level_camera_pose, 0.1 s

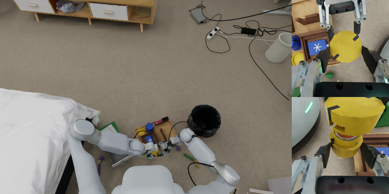R 60 1377 293, -72 64 -26, -35 -1 94, 60. L 38 1310 288, 41 90 13, 20 6 -98, 62. Camera 1562, -1 87 50, 100 1 0
R515844323428564474465499594060 L510828322541590513520506402062

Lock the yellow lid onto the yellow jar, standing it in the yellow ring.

R514844324430565471460498592019 L509828322541590514520505402021
